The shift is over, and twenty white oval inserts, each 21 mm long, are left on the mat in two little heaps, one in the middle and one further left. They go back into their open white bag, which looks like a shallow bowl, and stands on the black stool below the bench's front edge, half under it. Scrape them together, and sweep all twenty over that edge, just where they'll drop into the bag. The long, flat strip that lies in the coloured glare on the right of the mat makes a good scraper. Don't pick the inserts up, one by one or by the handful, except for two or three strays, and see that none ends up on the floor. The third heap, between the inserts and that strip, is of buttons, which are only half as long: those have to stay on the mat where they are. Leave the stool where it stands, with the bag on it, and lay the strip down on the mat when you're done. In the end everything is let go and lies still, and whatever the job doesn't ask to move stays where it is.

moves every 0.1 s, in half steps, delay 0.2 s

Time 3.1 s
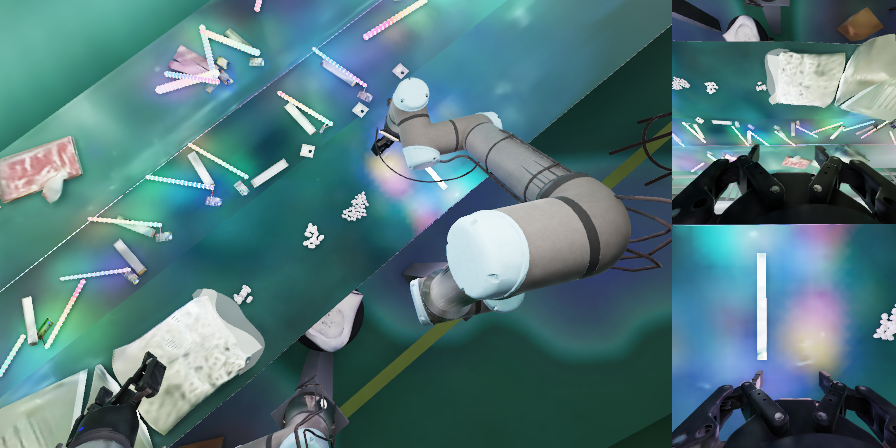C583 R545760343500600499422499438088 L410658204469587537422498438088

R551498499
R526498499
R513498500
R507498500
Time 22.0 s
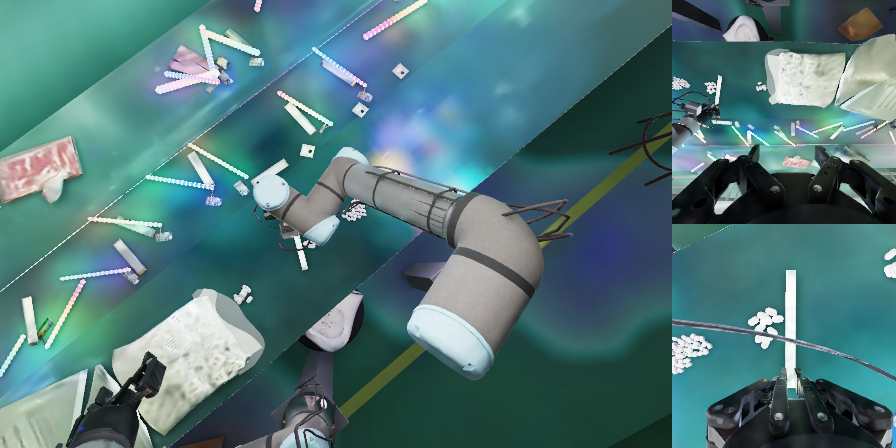C583 R466758288500600500403500474015 L410658204469587537422498438088

R455498476
R454498475500506500490
R454498475
R455498473500506500490
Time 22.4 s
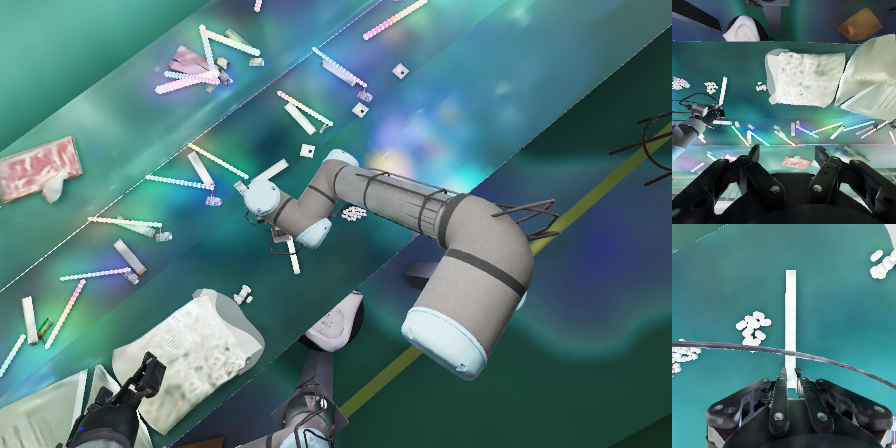C583 R461758285500600500403500476015 L410658204469587537422498438088

R460498477
R460498477500506500490
R460498477
R457496477500506500490
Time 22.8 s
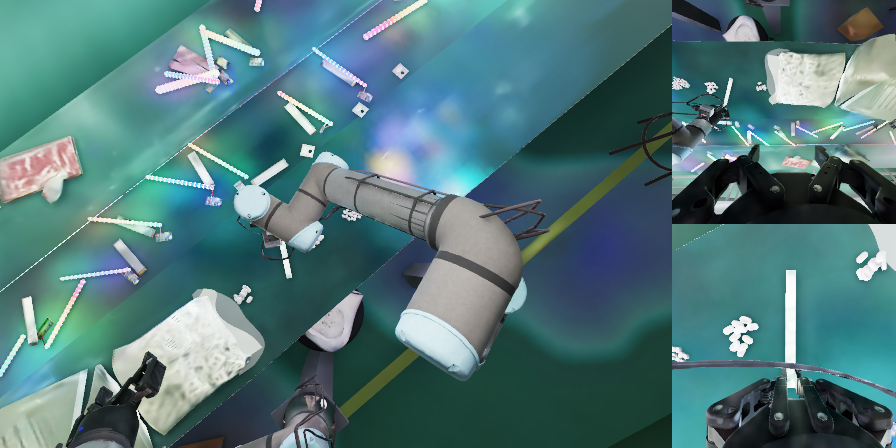C583 R456758282500600500402500479015 L410658204469587537422498438088

R455496476
R454496475500506500490
R454496475
R455498473500506500490
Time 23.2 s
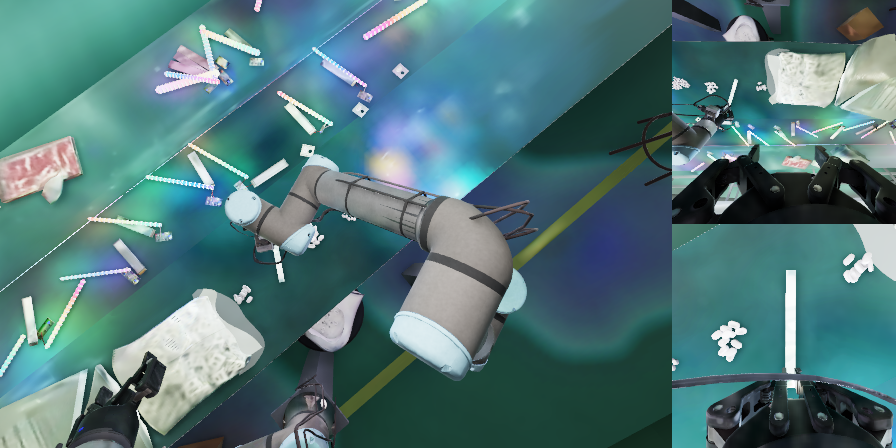C583 R451758279500600500402500481015 L410658204469587537422498438088

R460498477
R460498477502506501490
R458498476
R457498477502506501490
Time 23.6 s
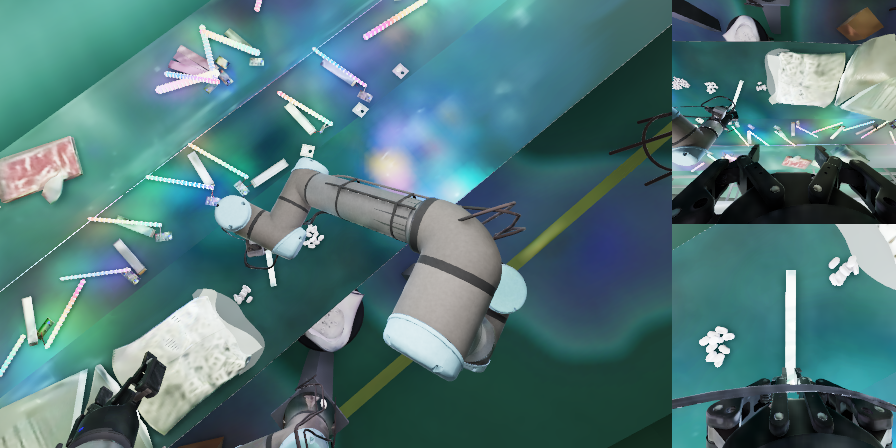C583 R446758276500600500401500483015 L410658204469587537422498438088

R455496476
R455496476500506500490
R454496475
R454498475500506500490
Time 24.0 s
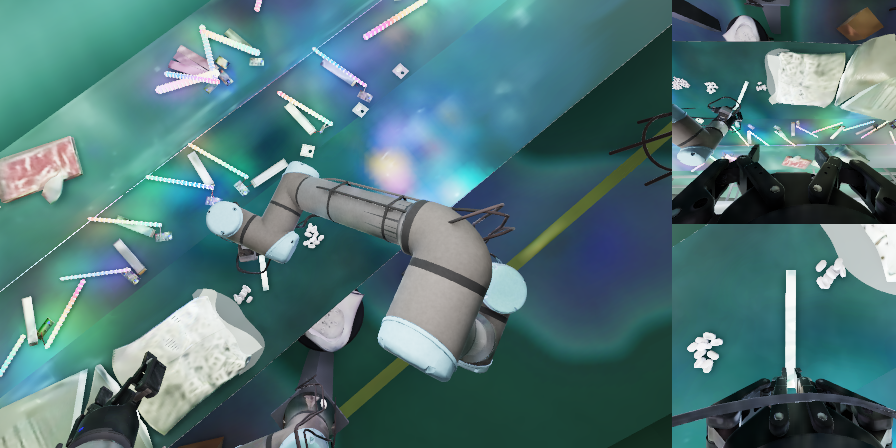C583 R441758273500600500401500485015 L410658204469587537422498438088

R460498477
R460498477500506500490
R458498476
R458496476500506500490
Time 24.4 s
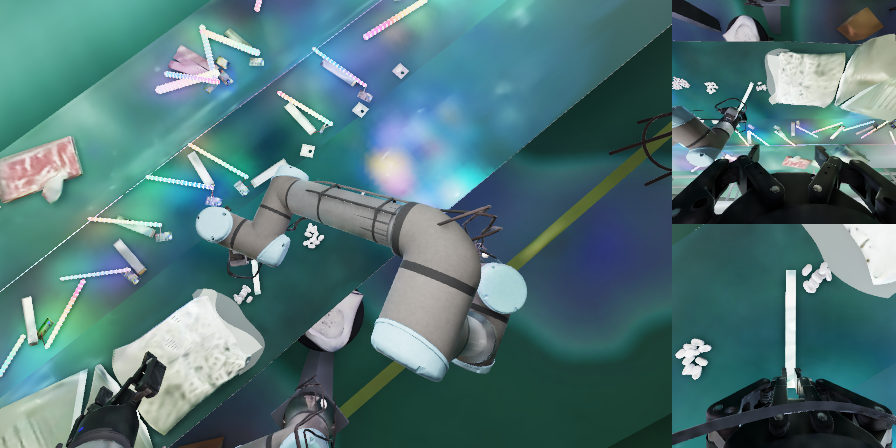C583 R436758271500600500401500487015 L410658204469587537422498438088

R457496474
R455496473500506500490
R455498473
R455498473500506500490
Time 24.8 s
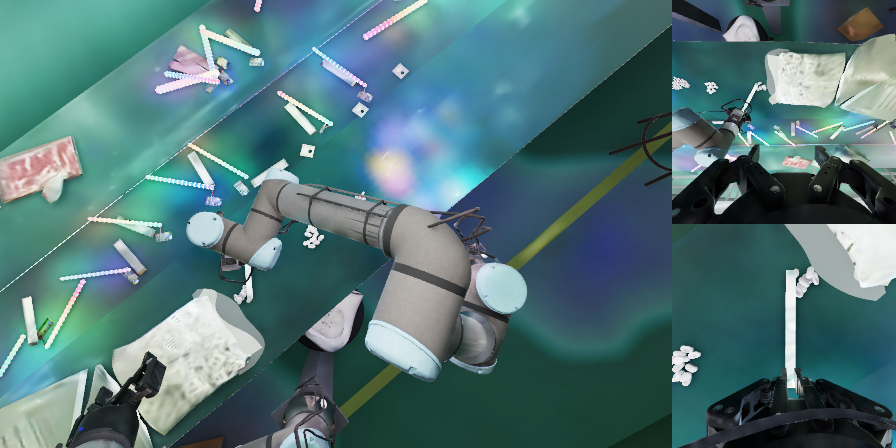C583 R431758268500600500401500490015 L410658204469587537422498438088

R460498477
R461498478
R465498481500504500490
R466496482
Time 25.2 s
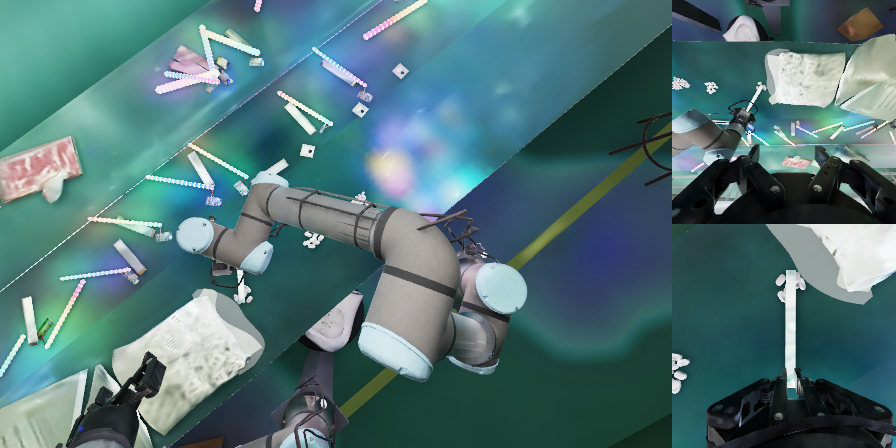C583 R427758265500600500400500492015 L410658204469587537422498438088

R468496483500504500490
R472496484
R474496485
R477498487500504500490
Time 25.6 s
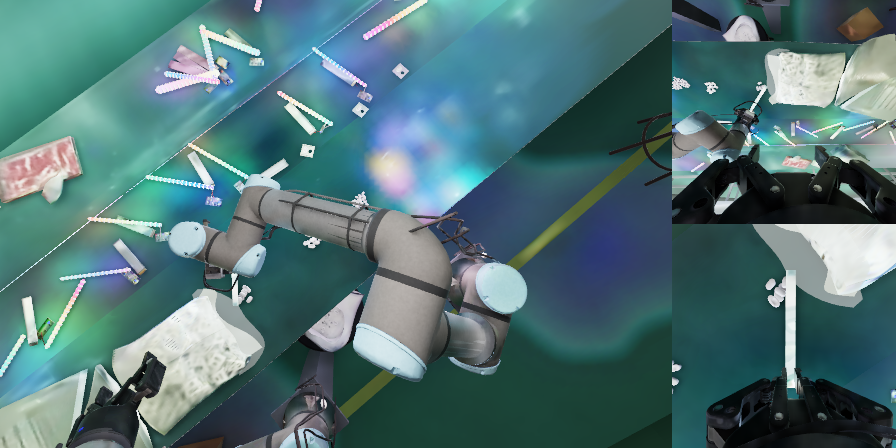C583 R423758263500600500400500493015 L410658204469587537422498438088

R478498489
R481498488
R483498489
R483496489
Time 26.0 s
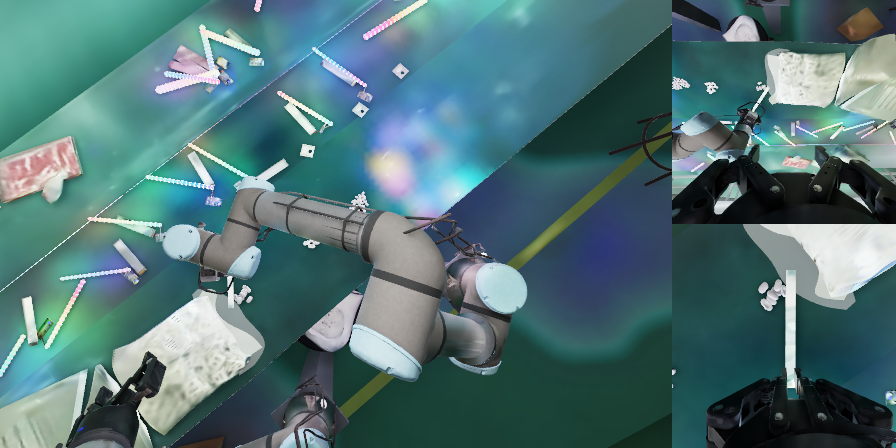C583 R420758261501600500400501494015 L410658204469587537422498438088

R484496491
R486496492499502502490
R488496493
R489498494
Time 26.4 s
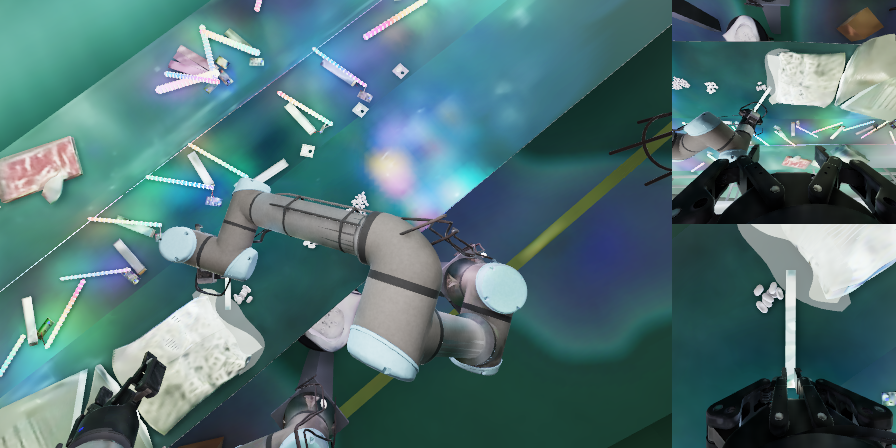C583 R418758260501600500400501495015 L410658204469587537422498438088

R489498494
R489498494
R489498494
R489496494
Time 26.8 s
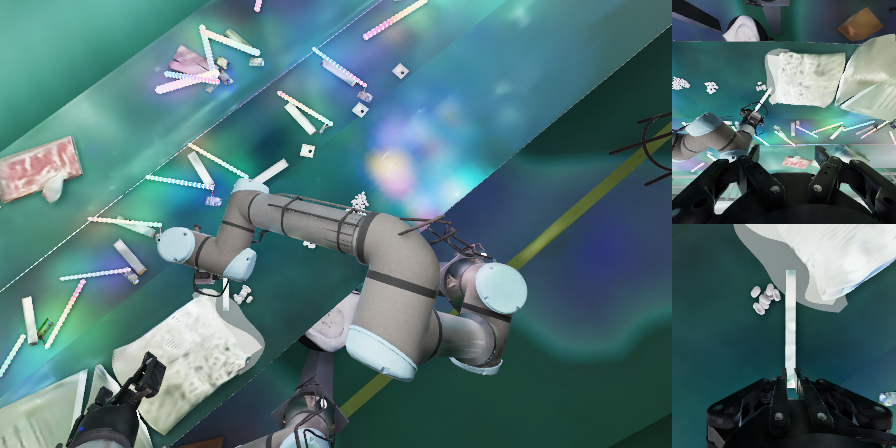C583 R417758259500600500400500496015 L410658204469587537422498438088

R489496494502502501490
R489496494
R491496496
R491498496
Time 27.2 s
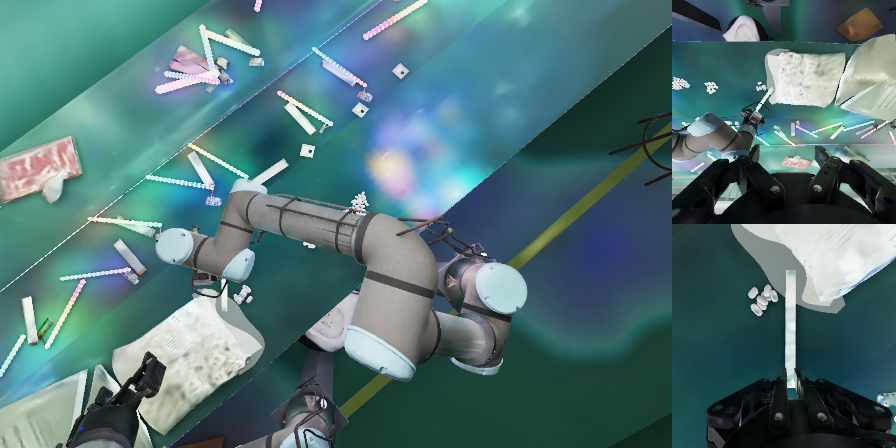C583 R416758259500600500400500496015 L410658204469587537422498438088

R491498496
R491498496
R492496497
R494496498
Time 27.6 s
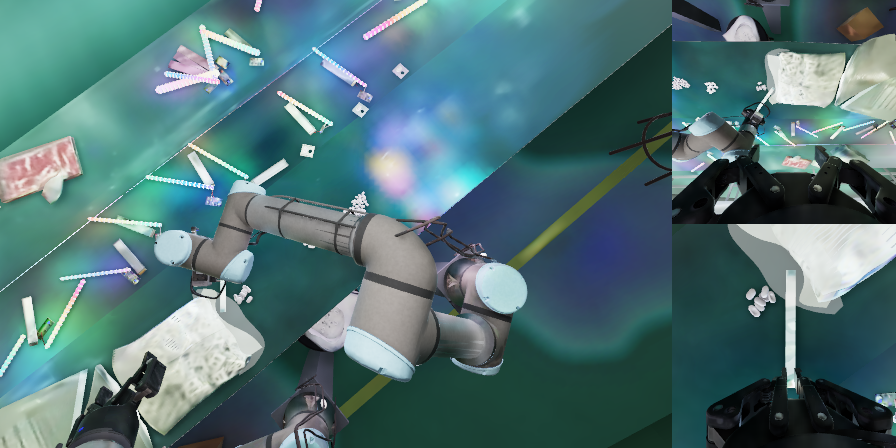C583 R415758258500600500400500497015 L410658204469587537422498438088

R496496499
R498496499
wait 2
R504508501500502500490
R509518504500504500490
R515530507501506498490
R518532506
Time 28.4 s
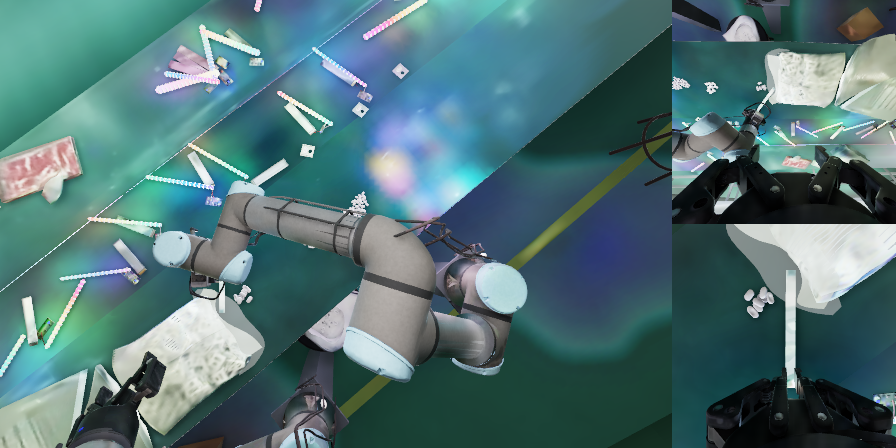C583 R415758258500600500400500497015 L410658204469587537422498438088

R515532507
R514530505
R512522504
R515516504
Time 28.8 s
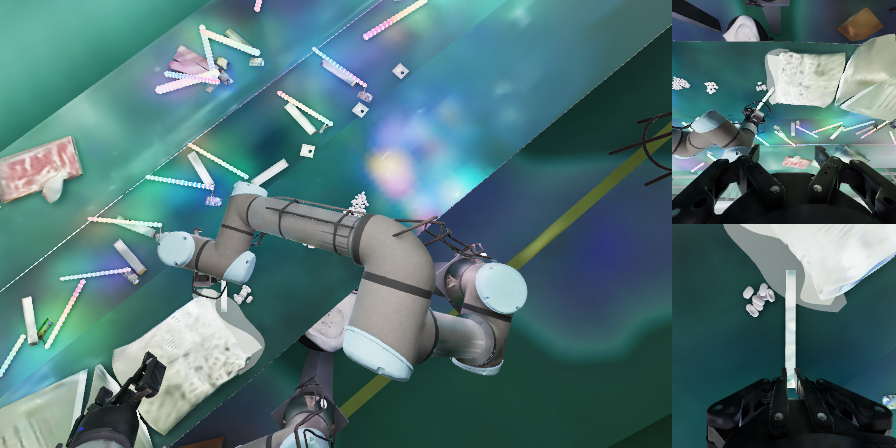C583 R416761258500600501400500499015 L410658204469587537422498438088

R524510501
R534506498
R542502497
R546500495
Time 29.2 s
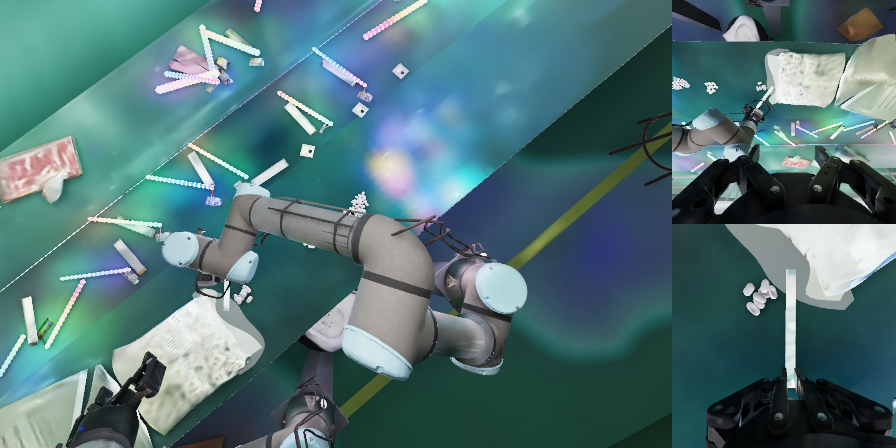C583 R418763258500600501400500499015 L410658204469587537422498438088

R549500495
R550500493
R546500495
R546500495
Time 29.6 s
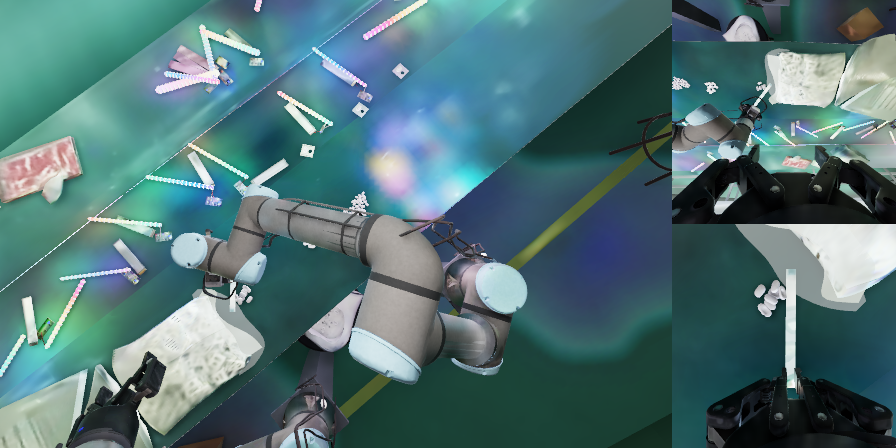C583 R423764258500600501400500499015 L410658204469587537422498438088

R546500495
R549500495
R549500495
R550500493
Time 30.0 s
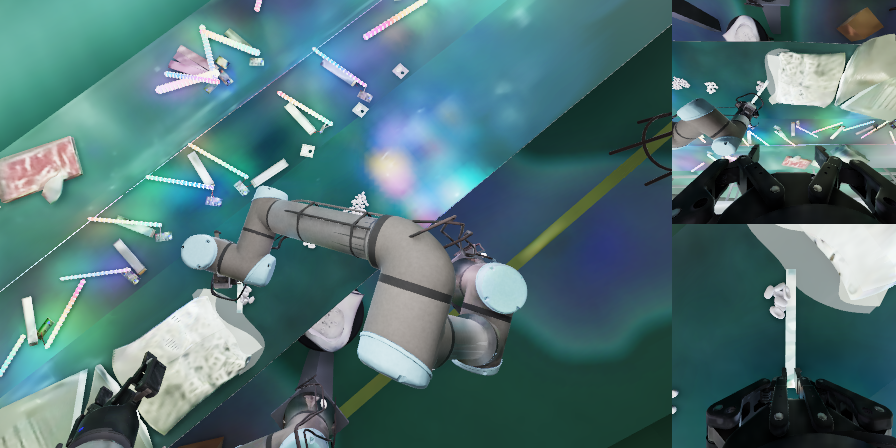C583 R428764257500600501400500499015 L410658204469587537422498438088

R552500494
R552500494
R552500494
R552498494502502501490
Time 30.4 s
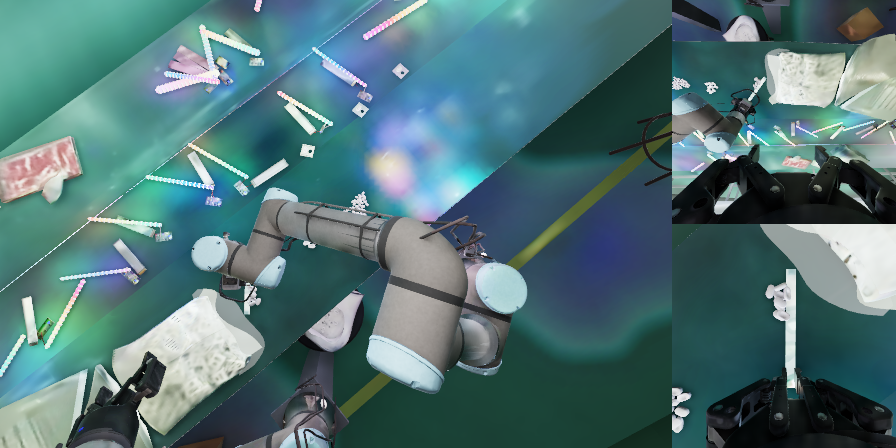C583 R434764256500600501400500499015 L410658204469587537422498438088

R552498494502506501490
R552498494502508501490
R552498494502510501490
R552500494500510500490
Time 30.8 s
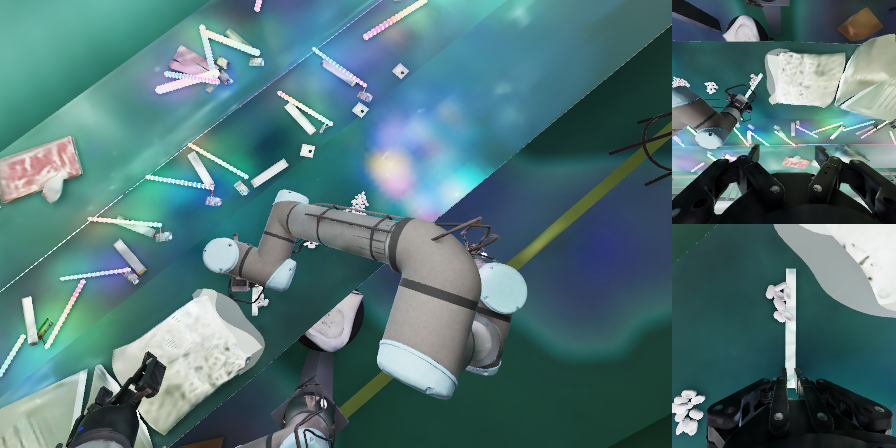C583 R439764255500600501400500500015 L410658204469587537422498438088

R552500494500510500490
R551500496500510500490
R551500496500510500490
R552498494500512500490
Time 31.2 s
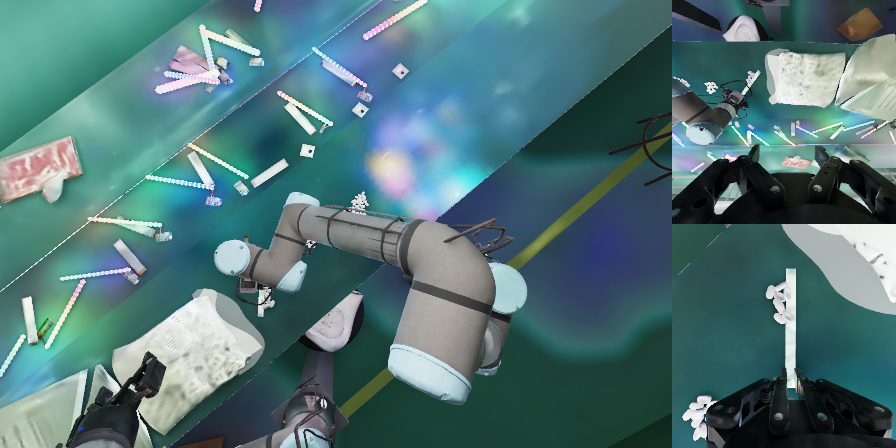C583 R446764254500600501400500504015 L410658204469587537422498438088

R552498494500514500490
R550498493500516500490
R550498493500516500490
R550500493500516500490
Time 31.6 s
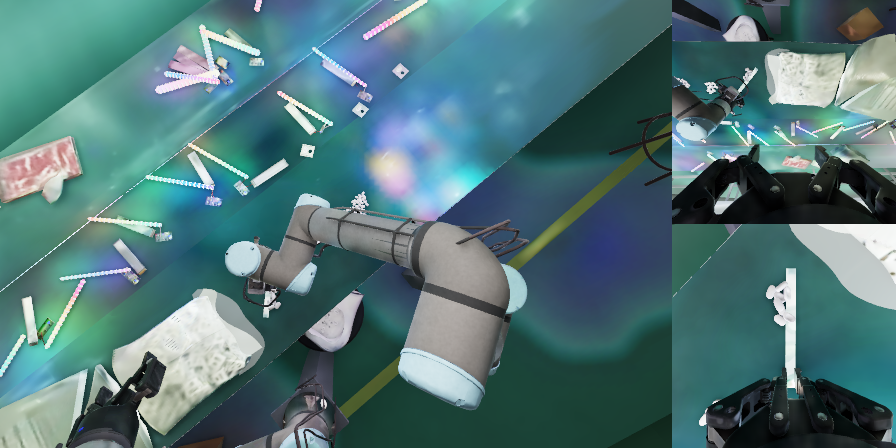C583 R452764253501600501400500509015 L410658204469587537422498438088

R550500493502516501490
R550500493502516501490
R550500493502516501490
R539498495500512500490
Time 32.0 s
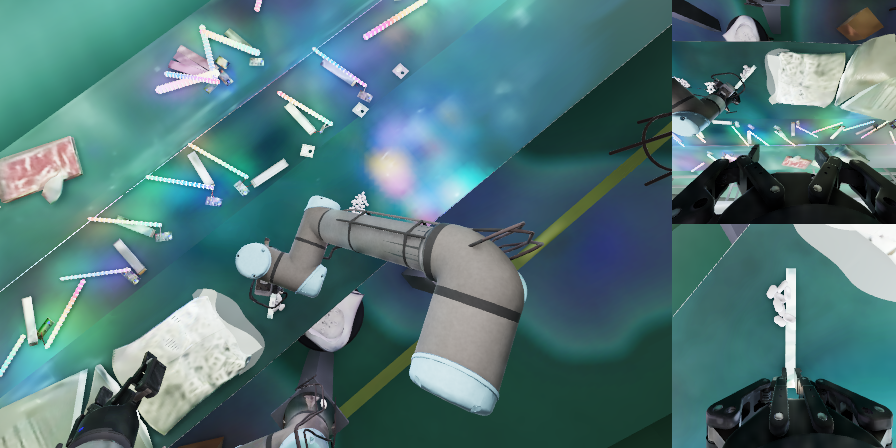C583 R457763253501600501401501514015 L410658204469587537422498438088

R540498493500512500490
R540498493500514500490
R544500491499516502490
R547500491499516502490
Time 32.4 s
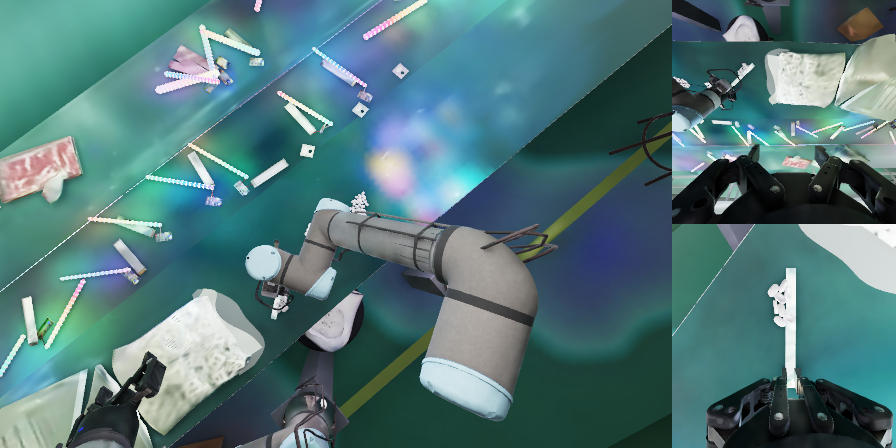C583 R463763252501600502402500521015 L410658204469587537422498438088

R548500489499518502490
R550500488500518500490
R548500486500518500490
R547500488500516500490
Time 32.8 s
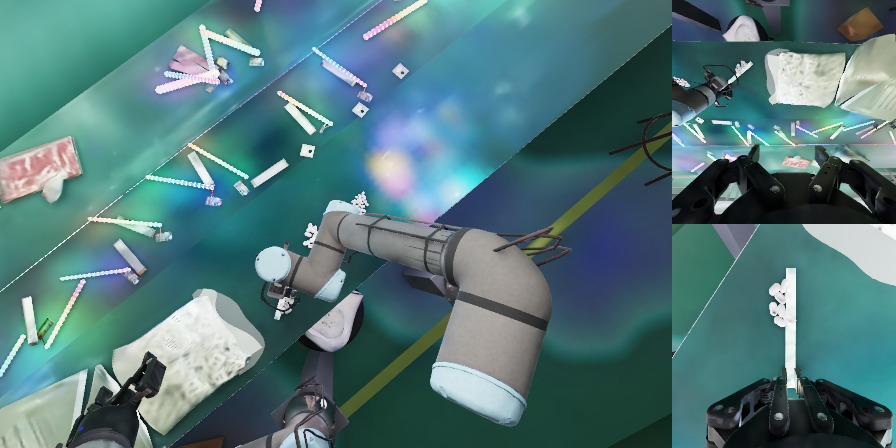C583 R468763251500600501404500527015 L410658204469587537422498438088

R534498491500512500490
R532498491500512500490
R530498490500510500490
R530500490500510500490
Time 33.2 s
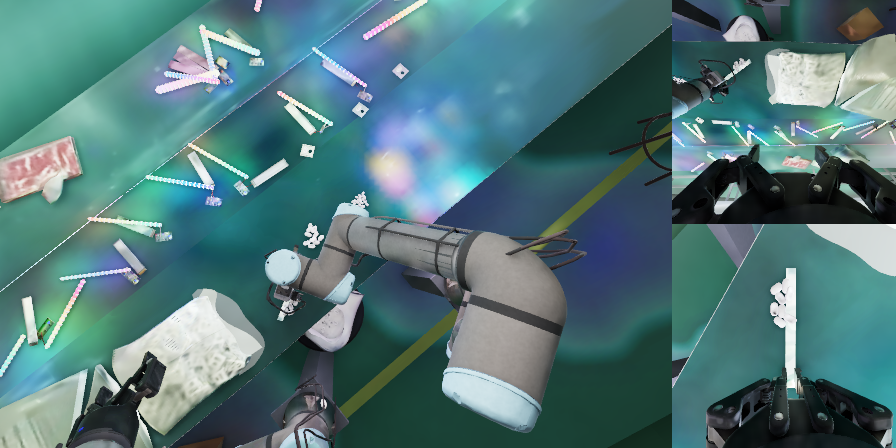C583 R473763249501600501406500534015 L410658204469587537422498438088

R530500490500510500490
R527500491500510500490
R527500491502510501490
R524500491502510501490
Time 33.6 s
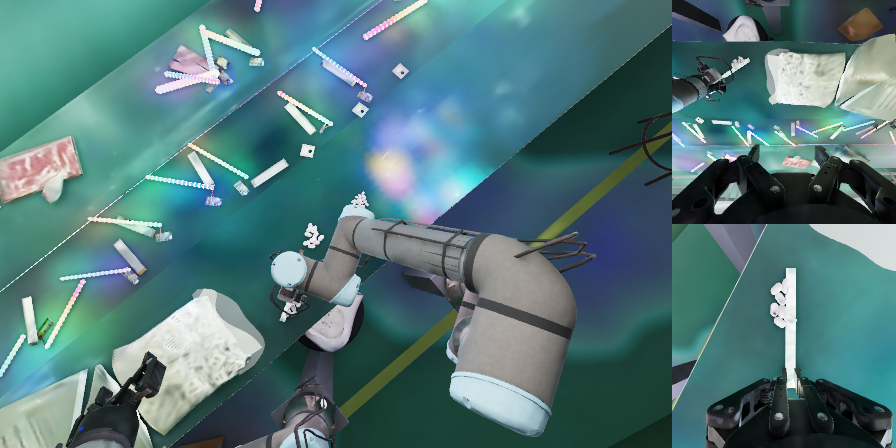C583 R477763248501600501407500537015 L410658204469587537422498438088

R523500493502508501490
R520500493500508500490
R518500493500506500490
R515500494
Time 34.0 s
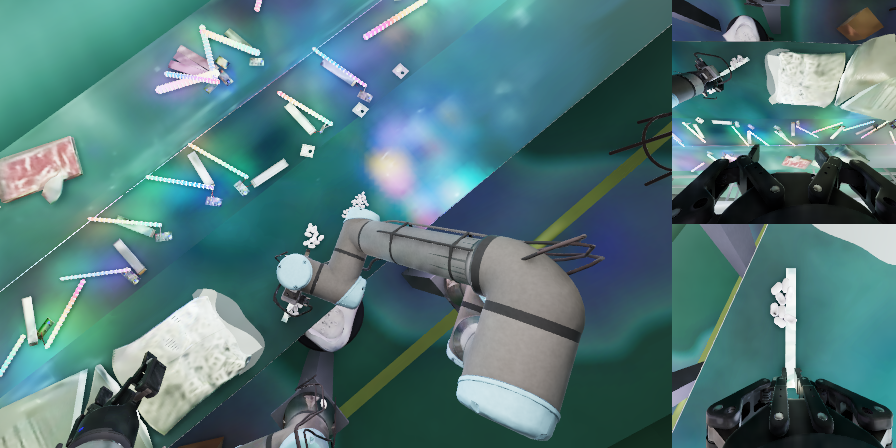C583 R479763247501600502409500541015 L410658204469587537422498438088

R515500494500506500490
R514500495
R512498494
R512498494
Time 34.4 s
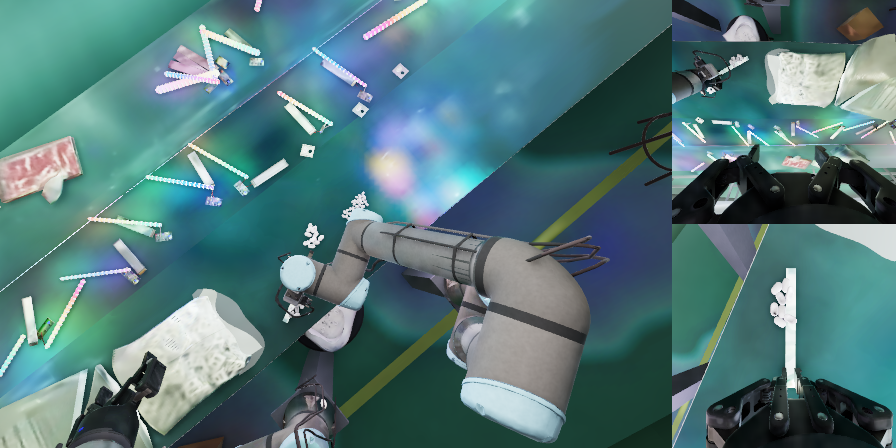C583 R481763246501600502410500543015 L410658204469587537422498438088

R511498496500504500490
R511500496
R511500496
R511500496
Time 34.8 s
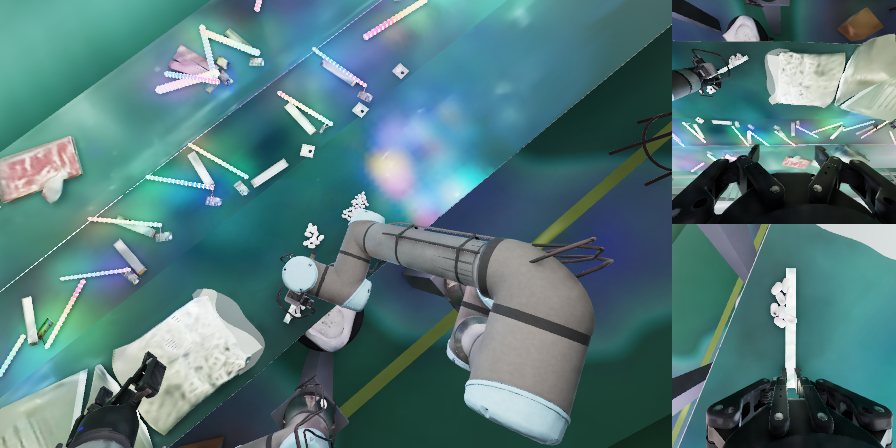C583 R482763246501600502411500545015 L410658204469587537422498438088

R510500497500504500490
R510500497
R510500497
R510500497
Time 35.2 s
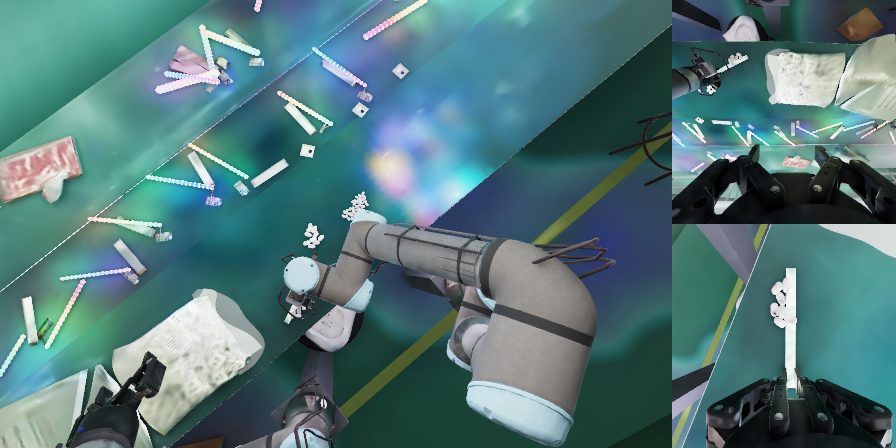C583 R483763245501600502411500546015 L410658204469587537422498438088

R510500497499504502490
R508500496
R507500498
R504500498
